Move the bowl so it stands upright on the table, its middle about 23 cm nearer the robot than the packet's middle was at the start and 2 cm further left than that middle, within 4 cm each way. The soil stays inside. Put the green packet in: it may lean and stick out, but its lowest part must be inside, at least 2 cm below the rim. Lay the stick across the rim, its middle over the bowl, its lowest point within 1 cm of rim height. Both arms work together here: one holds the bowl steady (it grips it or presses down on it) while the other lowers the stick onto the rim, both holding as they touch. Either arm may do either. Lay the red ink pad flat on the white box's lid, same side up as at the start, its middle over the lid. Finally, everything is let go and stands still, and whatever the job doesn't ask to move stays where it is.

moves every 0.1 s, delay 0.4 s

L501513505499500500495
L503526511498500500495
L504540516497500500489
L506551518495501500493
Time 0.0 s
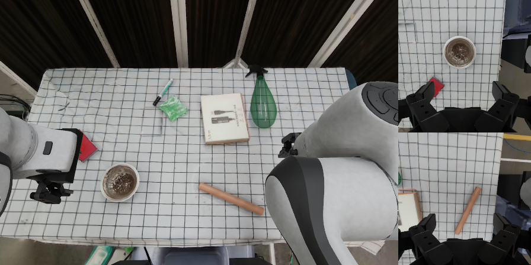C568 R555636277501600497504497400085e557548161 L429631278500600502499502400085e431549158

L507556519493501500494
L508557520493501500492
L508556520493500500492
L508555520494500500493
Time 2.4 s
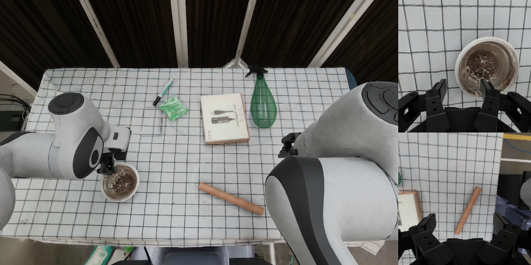C568 R555636277501600497504497400085e557548161 L433685298499599488496488401051e432544217

L505512502
L505509502
L505507502
L505506503
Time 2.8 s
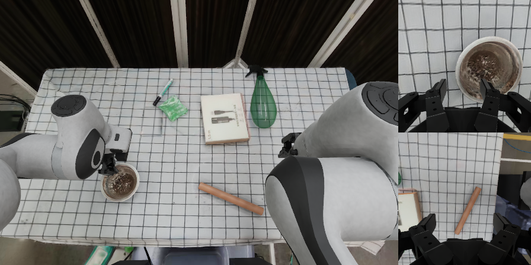C568 R555636277501600497504497400085e557548161 L433688298499599488496488401051e432545219

L504506502
L503505502
L501504501
hold
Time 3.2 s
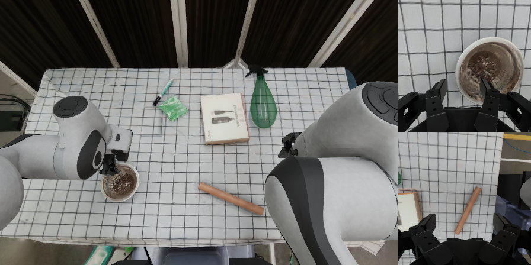C568 R555636277501600497504497400085e557548161 L434689298499599488497488401051e432545221

hold
hold
L500498500
L500498499
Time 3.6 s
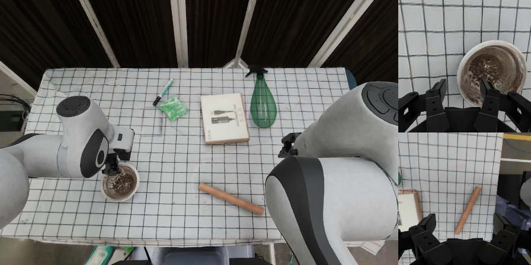C568 R555636277501600497504497400085e557548161 L435691298500599487498487401051e432546223

L500498499
L500498499
L500498499
L500498499
L500498499
L500498499
L500498499
L500498499
L500498499
L500498499
L500498499
L500499499
L500499498
L500500498
L499500498
L499500497
L499507497
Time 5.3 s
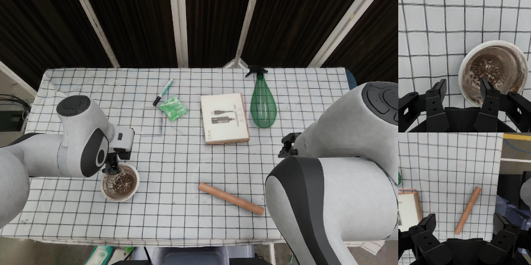C568 R555636277501600497504497400085e557548161 L435691299500599488498488401051e432546223

L498512497
L498516497
L498517499
L498518501
L498520503
L498521503
L498519504
L498519504
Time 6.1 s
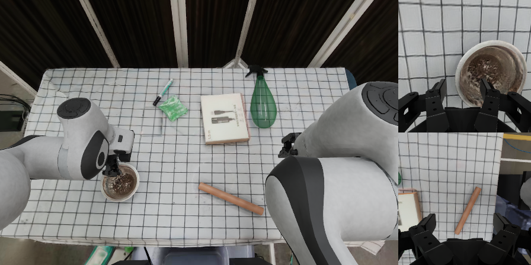C568 R555636277501600497504497400085e557548161 L435692297500599487498487401051e432546223

L498518504
L498516504
L498514504
L498512504
